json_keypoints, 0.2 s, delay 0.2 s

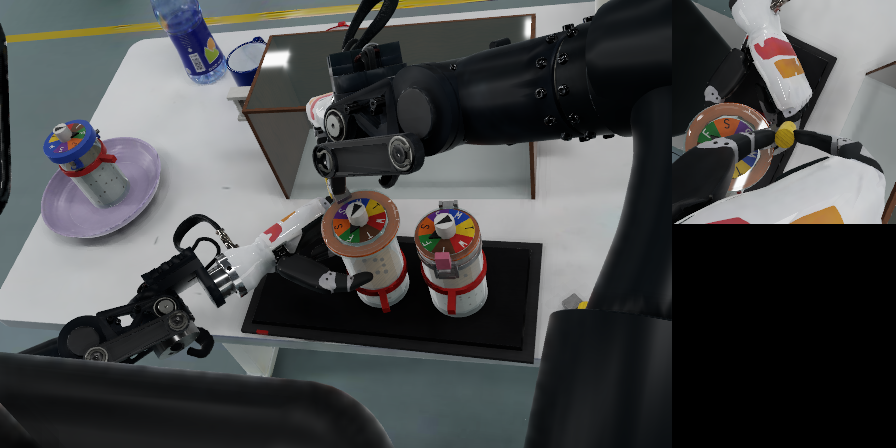R 427 32 173, -13 31 -94, 91 41 1, 15, tips -9 113 203, -9 152 206, -16 119 145, -37 124 145, -55 128 144. L 387 1 89, -17 -96 -21, 98 -18 3, 65, tips -17 103 185, -14 193 188, 1 134 131, 21 141 129, 39 150 128. Camera -16 -215 715, 54 32 -77, 21 -95 -25
{"right": {"points": [442.3, -5.0, 285.7, 410.7, 25.3, 172.6, 442.5, 39.5, 173.0], "thumb": [-8.5, 113.3, 202.7], "index": [-8.8, 152.4, 205.8], "middle": [-16.1, 119.1, 144.8], "ring": [-36.6, 123.6, 145.0], "little": [-55.0, 128.3, 144.3]}, "left": {"points": [407.1, 116.0, 114.9, 428.5, -7.1, 90.3, 344.8, 8.3, 88.1], "thumb": [-17.1, 102.6, 185.4], "index": [-13.5, 193.0, 188.1], "middle": [1.2, 134.1, 131.1], "ring": [20.7, 140.9, 129.2], "little": [38.6, 149.9, 128.4]}}

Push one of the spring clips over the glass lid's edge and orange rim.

{"right": {"points": [444.3, -1.9, 285.3, 418.9, 31.1, 172.3, 437.1, 39.3, 172.3], "thumb": [-8.5, 113.1, 202.7], "index": [-8.8, 152.5, 205.8], "middle": [-16.1, 119.1, 144.7]}, "left": {"points": [403.4, 120.8, 106.4, 404.4, 2.5, 78.1, 365.5, 8.8, 77.8], "thumb": [-16.6, 102.4, 185.4], "index": [-13.5, 192.6, 188.1], "little": [38.5, 149.9, 128.3]}}
